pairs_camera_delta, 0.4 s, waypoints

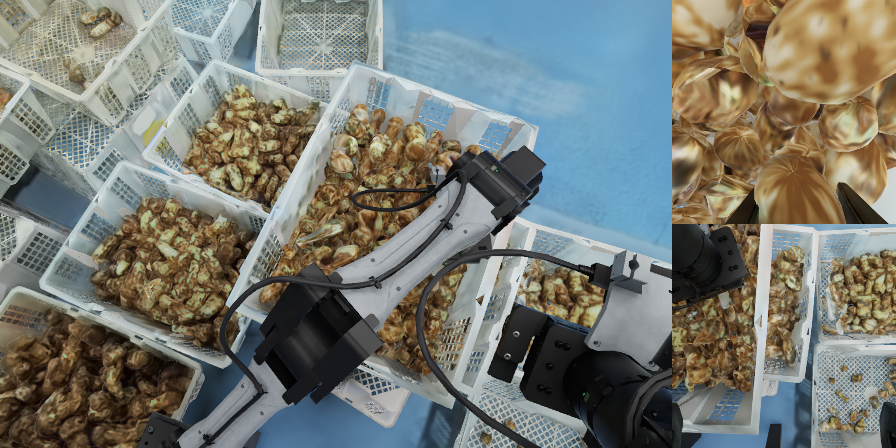R 217 115 420, 15 -9 98, 94 32 -11, 98. L 169 46 701, 0 34 94, 100 0 0, 34. Camera 1119, 1 -36 -93

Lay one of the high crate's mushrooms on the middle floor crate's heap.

L: position x=+2 y=-2 z=-4 rotation rx=+0.0 ry=+0.5 rz=-0.2 grip=-2
